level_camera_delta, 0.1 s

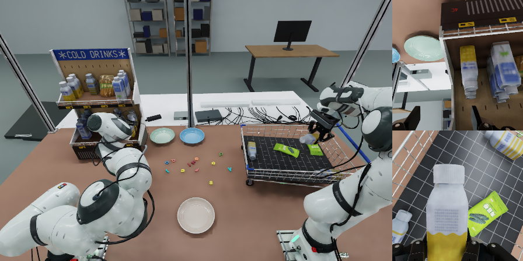R 659 705 821, -25 97 1, -37 -10 92, 46. L -408 655 925, 3 60 80, -100 -4 7, 73. Camera 996, 0 61 79, 100 0 0

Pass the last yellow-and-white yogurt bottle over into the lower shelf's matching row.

R408475499495508520460 L541493477491525500501
